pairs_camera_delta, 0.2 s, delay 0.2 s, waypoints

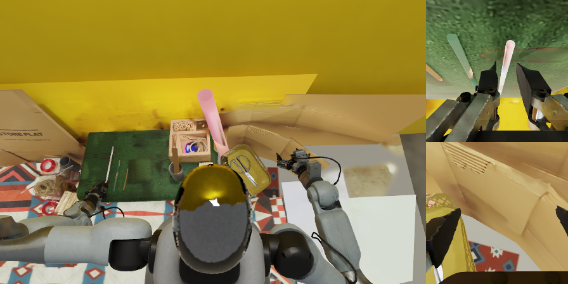R 334 41 1164, -20 -50 85, 97 -22 10, 92. L -518 197 1228, 0 -38 92, -100 -3 -1, 19. Camera 1232, 2 -38 -92

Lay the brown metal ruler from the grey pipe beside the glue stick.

L: position x=+11 y=-28 z=-42 rotation rx=-0.2 ry=+0.4 rz=+0.1 grip=+1
